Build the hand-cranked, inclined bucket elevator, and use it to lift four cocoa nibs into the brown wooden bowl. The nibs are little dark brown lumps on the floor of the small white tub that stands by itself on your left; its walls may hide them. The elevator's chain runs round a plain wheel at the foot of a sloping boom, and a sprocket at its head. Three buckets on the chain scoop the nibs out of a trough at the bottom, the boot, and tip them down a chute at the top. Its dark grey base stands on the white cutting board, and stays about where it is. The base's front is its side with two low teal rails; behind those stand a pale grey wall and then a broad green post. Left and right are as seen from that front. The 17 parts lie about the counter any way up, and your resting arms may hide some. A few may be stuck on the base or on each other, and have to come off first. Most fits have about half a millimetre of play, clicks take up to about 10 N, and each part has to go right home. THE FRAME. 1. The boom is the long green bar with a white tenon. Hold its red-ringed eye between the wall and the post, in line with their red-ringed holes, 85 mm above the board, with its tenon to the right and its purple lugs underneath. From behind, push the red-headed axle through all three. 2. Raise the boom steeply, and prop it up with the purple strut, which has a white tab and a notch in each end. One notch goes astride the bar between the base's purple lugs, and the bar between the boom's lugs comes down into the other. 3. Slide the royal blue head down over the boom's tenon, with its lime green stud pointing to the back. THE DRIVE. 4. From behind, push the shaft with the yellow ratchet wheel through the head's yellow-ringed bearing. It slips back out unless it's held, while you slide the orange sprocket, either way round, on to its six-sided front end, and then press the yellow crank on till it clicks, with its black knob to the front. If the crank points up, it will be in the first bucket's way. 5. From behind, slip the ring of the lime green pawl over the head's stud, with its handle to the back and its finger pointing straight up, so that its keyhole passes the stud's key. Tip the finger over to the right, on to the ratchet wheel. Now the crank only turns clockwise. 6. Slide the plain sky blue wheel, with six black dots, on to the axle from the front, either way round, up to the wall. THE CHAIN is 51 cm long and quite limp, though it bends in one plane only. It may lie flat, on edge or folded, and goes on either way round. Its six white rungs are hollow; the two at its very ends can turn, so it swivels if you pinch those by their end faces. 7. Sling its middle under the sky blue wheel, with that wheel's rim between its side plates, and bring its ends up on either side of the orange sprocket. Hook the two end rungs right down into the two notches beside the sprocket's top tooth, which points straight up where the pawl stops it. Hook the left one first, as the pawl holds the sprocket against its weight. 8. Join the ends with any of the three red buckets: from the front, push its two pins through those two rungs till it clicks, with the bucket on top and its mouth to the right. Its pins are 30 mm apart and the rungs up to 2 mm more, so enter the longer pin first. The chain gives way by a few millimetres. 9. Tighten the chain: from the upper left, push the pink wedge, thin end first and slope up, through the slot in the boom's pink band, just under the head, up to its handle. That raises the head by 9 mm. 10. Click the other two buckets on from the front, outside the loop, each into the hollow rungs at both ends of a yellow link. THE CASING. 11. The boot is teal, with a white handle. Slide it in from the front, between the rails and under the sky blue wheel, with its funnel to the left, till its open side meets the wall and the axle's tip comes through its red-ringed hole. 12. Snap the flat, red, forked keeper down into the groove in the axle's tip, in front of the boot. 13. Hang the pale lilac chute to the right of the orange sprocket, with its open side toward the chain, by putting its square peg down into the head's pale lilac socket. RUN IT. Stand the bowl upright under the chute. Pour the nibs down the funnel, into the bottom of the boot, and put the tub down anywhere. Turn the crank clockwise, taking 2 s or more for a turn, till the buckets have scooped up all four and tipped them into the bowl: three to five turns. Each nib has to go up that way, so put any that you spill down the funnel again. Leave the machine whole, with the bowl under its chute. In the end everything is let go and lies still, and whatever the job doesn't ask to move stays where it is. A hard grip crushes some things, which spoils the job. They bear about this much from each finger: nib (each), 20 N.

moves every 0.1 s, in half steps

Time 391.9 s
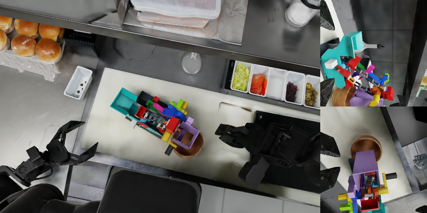C576 R548710279452585521433449554021e621638195 L446733287581514557558496419088e369664206

R502494500
hold
hold
hold
L491508516498494502500e501504504
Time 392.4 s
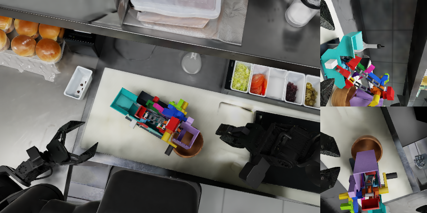C576 R549710279452585522433449554021e621638195 L445733287580515558559496419088e368664207

L472532559491482506500e498508519
L446558608484468512500e494512538
L422574638479458517500e492512555
L404584642476452522500e490508566
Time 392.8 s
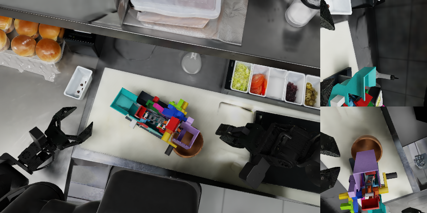C576 R549710279452585522433449554021e621638195 L431747310560531574579493439088e367665213

L398580629477454524500e490504568
L403568606477460526500e493500561
L419550577482468522500e496498548
L453524545490482512500e497498531
